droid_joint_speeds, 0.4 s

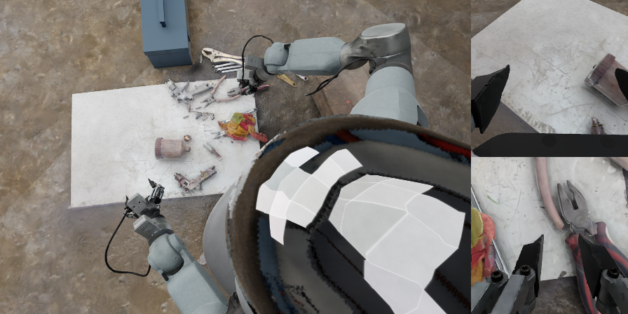R joints -35 36 -34 67 42 -22 -20, 420 -355 69, 29 25 -92, 60 -80 -3, 32. L joints 89 -74 -28 -114 -14 27 0, 412 214 262, 80 -13 -59, -15 -99 2, 92. Camera 126 29 1219, 11 -12 -99, -75 -66 0

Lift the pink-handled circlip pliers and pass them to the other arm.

[0.10, 0.11, -0.08, -0.08, -0.13, 0.12, -0.06, 0.70, 0.00, 0.00, 0.00, 0.00, 0.00, 0.00, 0.00, 0.00]
